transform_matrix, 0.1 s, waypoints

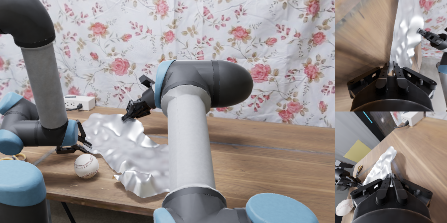R 757 302 67, -15 76 -63, 80 -28 -53, 3. L 542 371 36, 48 -60 -64, 41 -50 77, 11. Camera -584 -211 603, 91 24 -34, 25 -97 0
right matrix: 0.584 0.797 -0.155 0.757 0.585 -0.282 0.760 0.302 0.562 -0.535 -0.631 0.067; gripper: 0.003
left matrix: 0.775 0.408 0.482 0.542 0.632 -0.497 -0.595 0.371 -0.003 0.766 -0.643 0.036; gripper: 0.011

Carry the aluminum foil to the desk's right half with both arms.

right matrix: 0.583 0.798 -0.153 0.757 0.585 -0.282 0.761 0.302 0.564 -0.533 -0.631 0.101; gripper: 0.000
left matrix: 0.776 0.408 0.481 0.542 0.631 -0.497 -0.596 0.371 -0.004 0.766 -0.643 0.068; gripper: 0.000
